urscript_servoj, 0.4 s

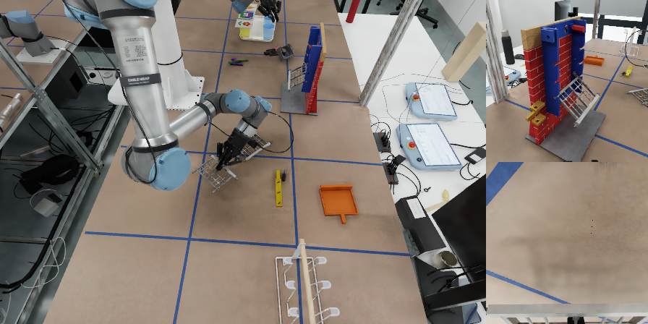R joints 37 -77 105 -135 117 -11, 283 -519 67, -52 -55 -65, 74 -68 -1, 6. L joints -49 -96 -100 -177 -113 -24, 498 282 276, 41 -76 -50, -88 -47 0, 21. Camera 403 -1124 972, -2 58 -82, 100 6 1
servoj([0.6390, -1.3457, 1.8339, -2.3571, 2.0389, -0.1994]) # right
rq_move(238) # right
servoj([-0.8629, -1.6839, -1.7373, -3.0854, -1.9809, -0.4239]) # left
rq_move(194) # left

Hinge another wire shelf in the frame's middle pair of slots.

servoj([0.5584, -1.1092, 1.8988, -2.4845, 1.8092, -0.4670]) # right
rq_move(255) # right
rq_move(195) # left
